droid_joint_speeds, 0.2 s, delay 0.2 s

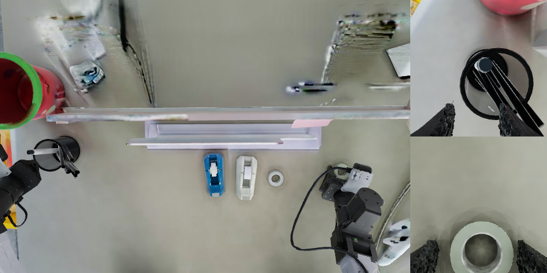R joints -16 98 40 2 -1 -1, 358 -334 14, 53 -15 -83, -27 -96 0, 64. L joints 33 122 117 -69 3 -1, 402 488 164, 27 11 -96, 54 -84 5, 37. Camera 563 6 946, -11 5 -99, -1 -100 -5

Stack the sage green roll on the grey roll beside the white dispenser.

[0.00, 0.00, 0.00, 0.00, -0.01, 0.00, 0.31, 0.00, -0.14, -0.07, -0.05, -0.01, 0.00, 0.59]
